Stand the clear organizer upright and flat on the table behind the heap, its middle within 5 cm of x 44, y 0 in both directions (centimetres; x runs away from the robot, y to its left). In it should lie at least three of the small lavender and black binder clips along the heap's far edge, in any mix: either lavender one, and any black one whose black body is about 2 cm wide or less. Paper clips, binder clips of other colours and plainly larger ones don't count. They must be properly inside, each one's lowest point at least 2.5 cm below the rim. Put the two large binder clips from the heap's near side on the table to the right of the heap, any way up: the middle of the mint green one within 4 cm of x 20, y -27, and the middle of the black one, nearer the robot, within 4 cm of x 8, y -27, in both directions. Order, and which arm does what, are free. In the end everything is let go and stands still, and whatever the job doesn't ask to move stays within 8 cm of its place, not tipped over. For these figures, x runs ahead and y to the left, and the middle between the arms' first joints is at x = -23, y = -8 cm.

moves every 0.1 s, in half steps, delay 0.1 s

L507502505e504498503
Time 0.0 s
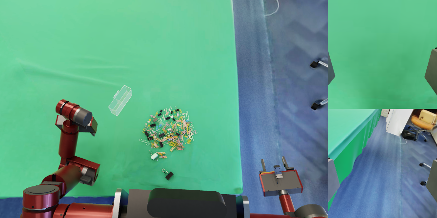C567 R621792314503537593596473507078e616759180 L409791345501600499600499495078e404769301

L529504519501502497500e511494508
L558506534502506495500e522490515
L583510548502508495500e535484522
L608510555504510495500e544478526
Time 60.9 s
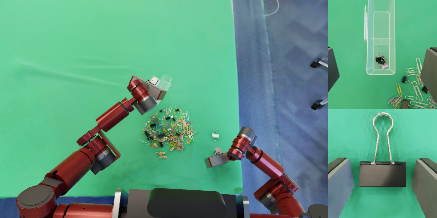C567 R564812317496599513596500528051e621769285 L490783398525587542586500449070e429741320

R496426502501500502514
R496402502501500502514
R497440506
R497484506
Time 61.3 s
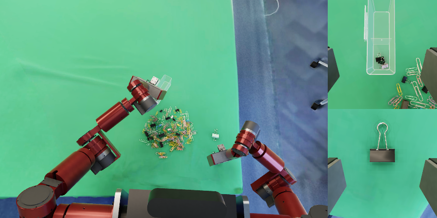C567 R564797317496599513596500528065e618765290 L490783398525587542586500449070e429741320

hold
hold
hold
hold
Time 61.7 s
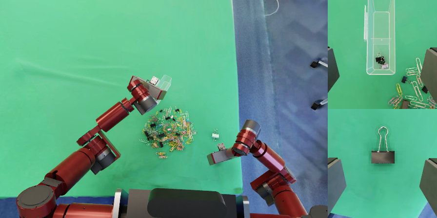C567 R564797317496599513596500528065e618765291 L490783398525587542586500449070e429741320

hold
hold
hold
hold
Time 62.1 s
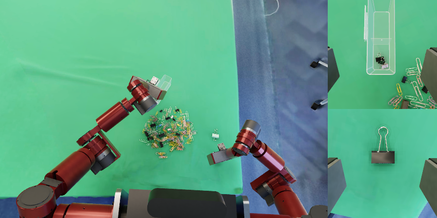C567 R564797317496599513596500528065e618765291 L490783398525587542586500449070e429741320

hold
hold
hold
hold
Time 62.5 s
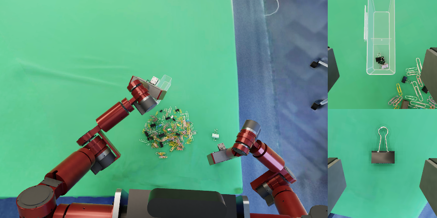C567 R564797317496599513596500528065e618765291 L490783398525587542586500449070e429741320

done
